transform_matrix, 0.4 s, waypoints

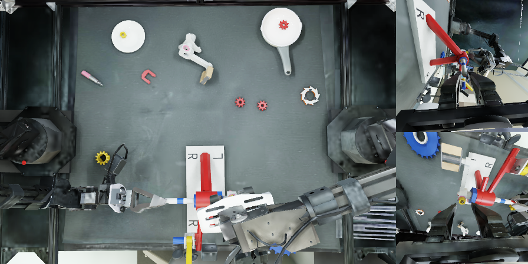R -135 -72 182, 4 -1 -100, -22 98 -2, 37. L -152 92 145, 1 -100 0, 27 1 96, 14. Camera -21 -3 832, 6 1 -100, 0 -100 -1
right matrix: -0.976 -0.216 0.042 -0.135 -0.216 0.976 -0.015 -0.072 -0.038 -0.023 -0.999 0.182; gripper: 0.037
left matrix: 0.963 0.269 0.015 -0.152 0.013 0.008 -1.000 0.092 -0.269 0.963 0.004 0.145; gripper: 0.014

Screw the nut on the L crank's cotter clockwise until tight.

right matrix: -0.500 -0.866 0.029 -0.141 -0.866 0.500 -0.002 -0.076 -0.013 -0.027 -1.000 0.180; gripper: 0.038
left matrix: 0.960 0.278 0.018 -0.152 0.018 0.003 -1.000 0.091 -0.278 0.960 -0.002 0.145; gripper: 0.009
